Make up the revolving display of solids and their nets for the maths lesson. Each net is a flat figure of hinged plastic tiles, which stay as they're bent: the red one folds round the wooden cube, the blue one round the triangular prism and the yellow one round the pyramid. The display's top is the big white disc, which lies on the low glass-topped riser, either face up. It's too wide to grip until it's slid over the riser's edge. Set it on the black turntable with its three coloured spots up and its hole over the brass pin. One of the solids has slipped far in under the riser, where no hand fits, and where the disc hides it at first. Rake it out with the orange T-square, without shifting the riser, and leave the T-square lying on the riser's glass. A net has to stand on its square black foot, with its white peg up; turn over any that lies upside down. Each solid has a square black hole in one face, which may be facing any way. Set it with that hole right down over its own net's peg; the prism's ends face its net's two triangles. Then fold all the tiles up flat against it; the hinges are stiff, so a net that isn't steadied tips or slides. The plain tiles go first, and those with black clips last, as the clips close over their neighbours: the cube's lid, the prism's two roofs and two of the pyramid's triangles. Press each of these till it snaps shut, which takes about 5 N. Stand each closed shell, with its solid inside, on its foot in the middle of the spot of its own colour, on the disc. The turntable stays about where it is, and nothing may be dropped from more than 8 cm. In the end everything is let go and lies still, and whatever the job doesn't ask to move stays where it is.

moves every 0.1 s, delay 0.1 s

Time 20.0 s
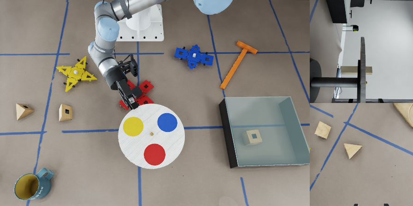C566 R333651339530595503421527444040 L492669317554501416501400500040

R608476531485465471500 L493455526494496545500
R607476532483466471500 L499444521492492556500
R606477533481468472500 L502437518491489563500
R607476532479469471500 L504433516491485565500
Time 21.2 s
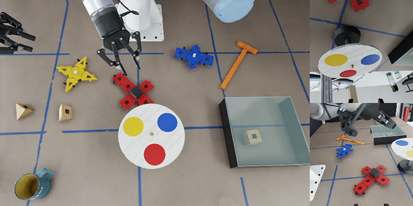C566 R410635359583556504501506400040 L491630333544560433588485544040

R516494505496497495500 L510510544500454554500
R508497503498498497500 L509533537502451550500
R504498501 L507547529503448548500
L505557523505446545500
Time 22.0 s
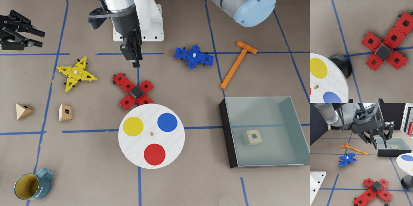C566 R416633361587550505505500400040 L494645348522591466514532594040

L504575514515437530500
L504575514518436526500
L505575514520436523500
L504557510516451516500
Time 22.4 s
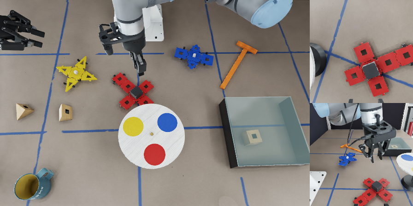C566 R416633361587550505505500400040 L494662352509599486458517589040

L504539506512467510500
L504522503507481505500
L503512500504491502500
L503507499502495501500
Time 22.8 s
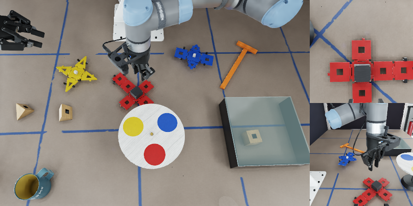C566 R416633360586550505505500400040 L494673355501600499430501572040

L503504499
L502503499
L502501499
hold
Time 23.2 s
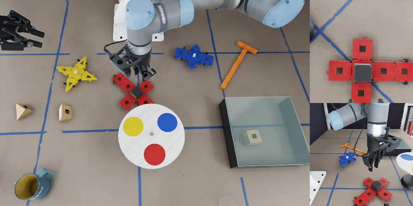C566 R416633360586550505505500400040 L495674354500600501428499569040

hold
hold
hold
L494514494499502500522
L489530489499502500522
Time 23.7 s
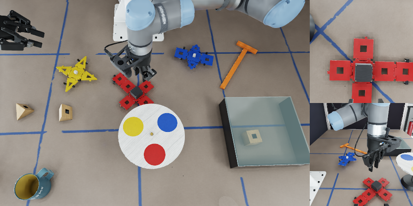C566 R416633360587550504505500400040 L495675354500600501428500569040

L484544484499502500522
L480554483500502500522
L483557486500502500508
L487558490
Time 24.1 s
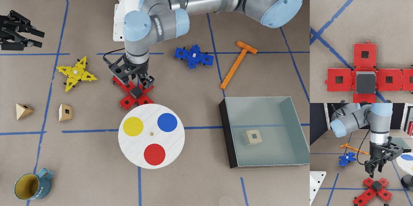C566 R416633361587550505505500400040 L493684351500600500429500570062

L491550495
L494541498
L495528500
L496517501
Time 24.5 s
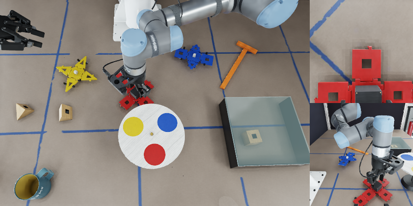C566 R416633361587550505505500400040 L491696348501600500430501571062

L496509502
L497504502
L497502502
L497501502
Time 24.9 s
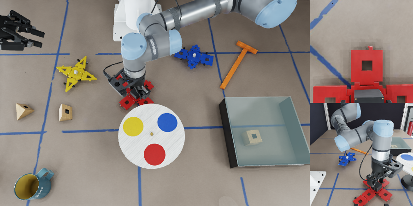C566 R416633361587550505505500400040 L490699348501600500430501571062

L498500501
hold
hold
hold
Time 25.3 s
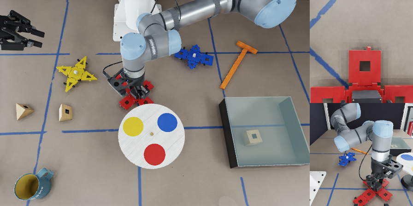C566 R416633361587550505505500400040 L490700349500600500430500571062

hold
L500499500500500500460
L500499500500500500460
L500499500500500500460
hold
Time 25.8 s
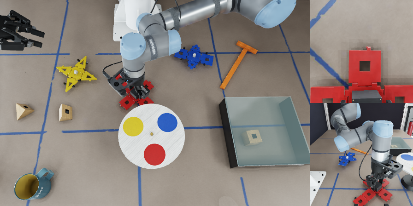C566 R416633361587550505505500400040 L490700349500600500430500571055

L500499500500500500460
L500500500500500500460
L500486500500500500460
L501471500500500500460
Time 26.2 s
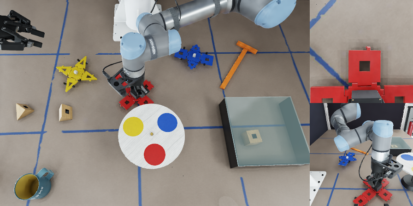C566 R416633361587550505505500400040 L490699349500600500430500571041

L501455505499507514490
L503443508497513528490
L505435514494519542490
L506429517491524552490
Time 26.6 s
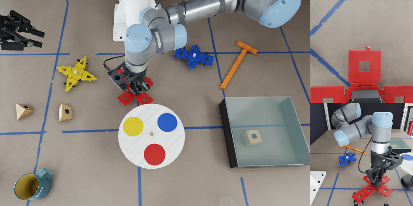C566 R416633361587550505505500400040 L489690350490600499433494574041

R528502502500500493500 L507425521486525557490
R555504503501500485500 L508422523483526559490
R582506504501500478500 L510420525479524560490
R599507505502500473500 L511419525477522560490
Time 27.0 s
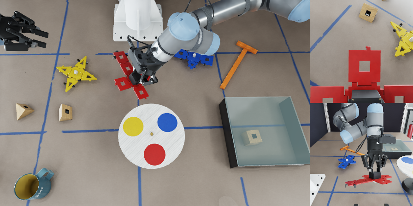C566 R421633361589546505505500400040 L489674353447585496456476587041

R607507506502500471500 L512418526474520562490
R611507507502500470500 L514418526471517563490
R613506508502501469500 L515416526468514565490
R614506508502501469500 L517413527466511567490
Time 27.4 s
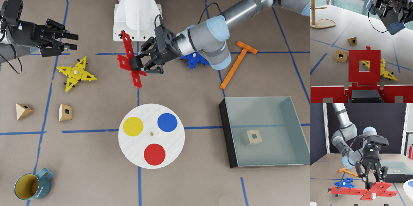C566 R446635362597524505505499400040 L490656358415552495481479596041

R586504507502501476500 L515431523473508554490
R559503505502500484500 L513448519480505541490
R533501504501500491500 L511466513487503527490
R516501502501500495500 L508482508493501515490
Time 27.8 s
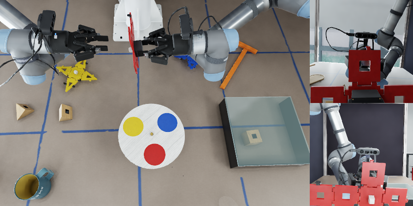C566 R468636363600503505505500400040 L492640363401510495494496600041

R508500501 L505492504497500507490
R504500501 L503497502499500503490
L501500501
hold
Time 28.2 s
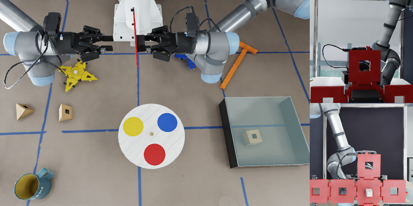C566 R472637363600500505505500400040 L494636365400500495495500600041

hold
hold
hold
hold
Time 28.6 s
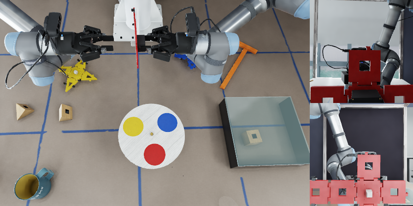C566 R472636363600500505505500400040 L494636365400500495495500600041

R515500500500500501492
R532500500500500501492
R545500500500500501492
R553500501
R548501501
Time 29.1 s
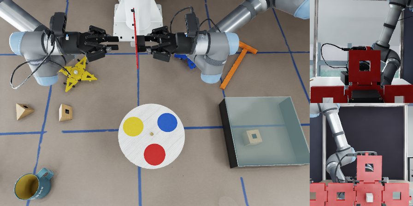C566 R477636364600501505505501400032 L494637365400500495495500600041

R542500501
R529500501
R519500501
R511500500
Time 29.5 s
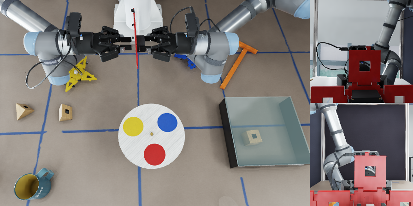C566 R487636364600501505505501400032 L494637365400500495495500600041

R506501500
R503501500
hold
hold
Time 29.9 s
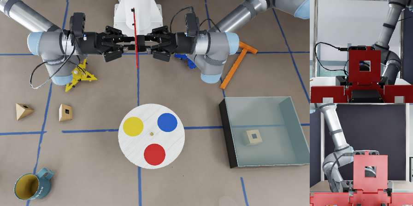C566 R490637364600501505505501400032 L494636365400500495495500600041

hold
R499500500500500500468
R498500500500500500468
R498500500500500500468
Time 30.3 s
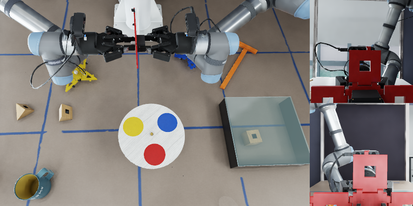C566 R490637364600501505505500400032 L494636365400500495495500600041

hold
R498500500500500500483
R497500500500500500488
R497499500500500500488
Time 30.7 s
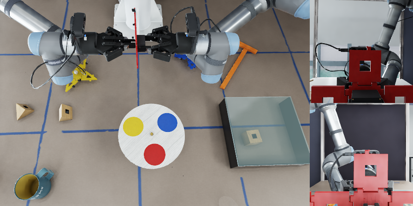C566 R490637364600501505505500400013 L494636365400500495495500600041

R497500500500500500488
R497500500
R497500500
R497500500
R497500500
R497500500 L499501500500500500521
R497500500 L499501500500500500521
R497500500 L519501501500500500521
R497500500 L539501502500500500521
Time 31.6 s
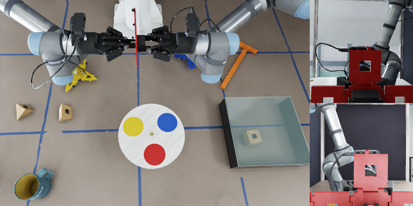C566 R490637364600501505505500400013 L494636365400500495495500600042

R497499500 L563509507505499492519
R497499500 L581517512511499483500
R499511498485499509490 L594527518518497472500
R502523496471497518490 L601534522523496464500
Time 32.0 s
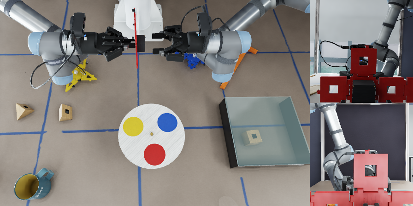C566 R490637364600501505505500400013 L506638366400505495495497600062

R505534494458494526490 L606539526526493459500
R506541492449490531490 L609541528528491456500
R506545492446485534490 L611542529528487455500
R506547491445481535490 L613542530528485454500
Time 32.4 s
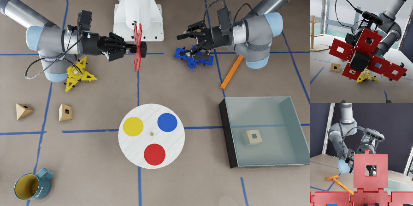C566 R491644363598521505511471405013 L531647371408538495486480597063

R506548492446476536490 L613542530526482454500
R505548492447472536490 L614542531525481453500
R505548492450467537490 L614541531522478453500
R505547492452463537490 L615541531520477453500
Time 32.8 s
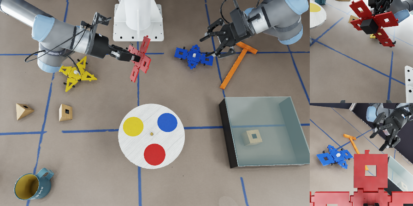C566 R493656361585552504540440431013 L557657378430571495463469588063

R506545493456459537490 L615541532517475453500
R506545494460456537490 L616540531515474453500
R506545494464452537490 L616540532512473452500
R505545494467450538490 L616540532510473452500
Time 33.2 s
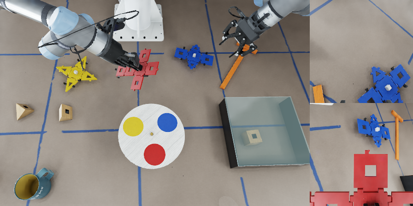C566 R494667358563577503575439474013 L584667385463593497435477573063

R505545494472447538490 L589530525507479463500
R505544494476445538490 L562520518504486474500
R505544494481443538490 L537510511502492485500
R505542494486442539490 L520505507501496492500
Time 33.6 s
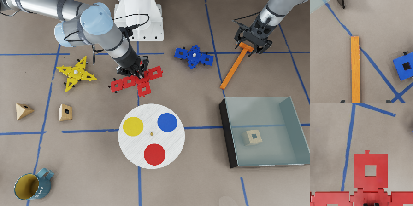C566 R495679356534594502591466523013 L606675390495600499419497558063

R504544495491452532490 L510503504501498496500
R504547496495463525490 L506502503
R503539498498476516490 L503501502
R503530499499486510490
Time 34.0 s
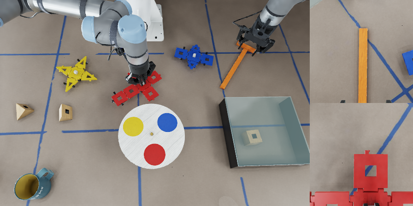C566 R496690355506600501579494561013 L610676392500600500417500556063

R502522500499493505490
R502516501500496503490
R502510501
R503506501
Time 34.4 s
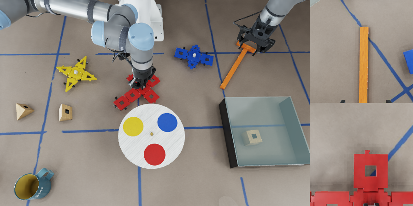C566 R496696355500600500574500568013 L610676392501600500417501556063

R503503500
R503501500
R503500500
R503499501
